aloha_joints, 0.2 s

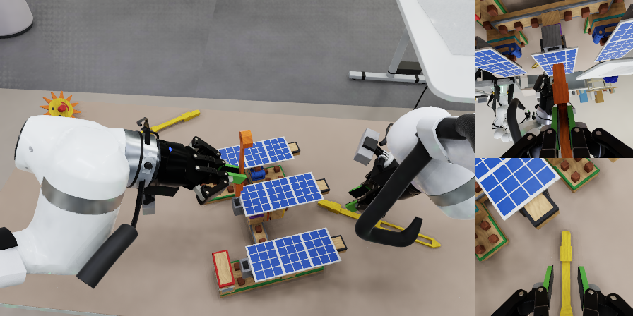R joints -29 -13 41 -147 57 139 -102, 461 -254 64, 16 47 -87, 94 -33 0, 37. L joints -47 -19 4 -144 -95 157 -62, 399 6 211, 29 -81 -50, 95 30 6, 14. Camera 7 -29 738, 63 5 -77, 8 -100 0
[-0.818, -0.339, 0.073, -2.520, -1.661, 2.740, -1.083, 0.15, -0.503, -0.224, 0.707, -2.563, 0.998, 2.430, -1.784, 0.42]

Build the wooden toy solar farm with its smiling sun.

[-0.820, -0.326, 0.072, -2.524, -1.712, 2.745, -1.058, 0.00, -0.503, -0.224, 0.707, -2.562, 1.000, 2.431, -1.787, 0.42]
